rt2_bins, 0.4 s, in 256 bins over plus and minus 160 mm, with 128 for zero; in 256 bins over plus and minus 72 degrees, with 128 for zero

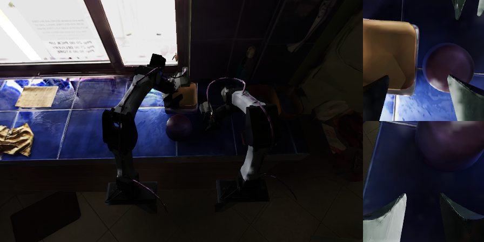R 291 -95 81, -19 80 -57, 98 22 -2, 47. L 387 40 189, 10 -70 -71, -99 -8 -6, 84. Camera -175 18 983, 48 0 -88, -2 -100 -1

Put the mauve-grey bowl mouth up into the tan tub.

0 135 134 127 123 127 128 115 103 153 111 104 127 134 8
